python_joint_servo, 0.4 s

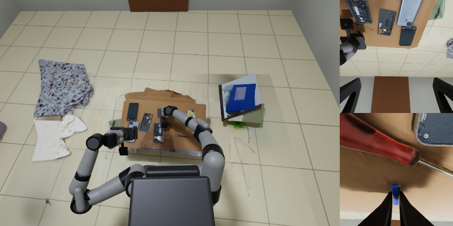R joints -46 -2 -60 -53 -86 -29 -50, 555 54 15, 42 -1 -91, 1 100 -1, 9. L joints 50 78 113 -142 16 -66 -85, 281 247 327, 58 0 -81, -1 100 0, 89. Camera -118 -5 1226, 49 2 -87, -1 -100 -2
right.servo_j([-0.802, -0.035, -1.043, -0.921, -1.506, -0.510, -0.879])
right.gripper.move(0.009)
left.servo_j([0.881, 1.364, 1.970, -2.473, 0.279, -1.159, -1.488])
left.gripper.move(0.089)

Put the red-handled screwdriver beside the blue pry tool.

right.servo_j([-0.802, -0.041, -1.037, -0.919, -1.508, -0.514, -0.863])
right.gripper.move(0.029)
